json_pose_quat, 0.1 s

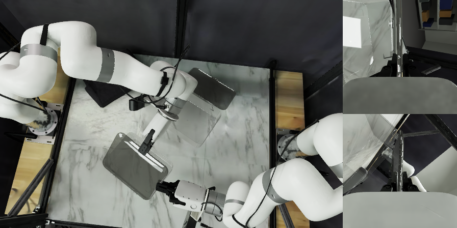R -213 1 162, 19 98 -10, -64 21 74, 8. L -101 71 212, -72 44 -53, -46 27 85, 9. Camera -250 -28 1153, 30 2 -95, 11 -99 2
{"right": {"position": [-0.213, 0.001, 0.162], "rotation": [0.299, -0.196, 0.717, 0.598], "gripper": 0.008}, "left": {"position": [-0.101, 0.071, 0.212], "rotation": [0.234, 0.430, -0.763, -0.422], "gripper": 0.009}}

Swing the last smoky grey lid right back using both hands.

{"right": {"position": [-0.219, 0.004, 0.169], "rotation": [0.325, -0.216, 0.712, 0.584], "gripper": 0.002}, "left": {"position": [-0.110, 0.076, 0.223], "rotation": [0.223, 0.432, -0.773, -0.408], "gripper": 0.004}}
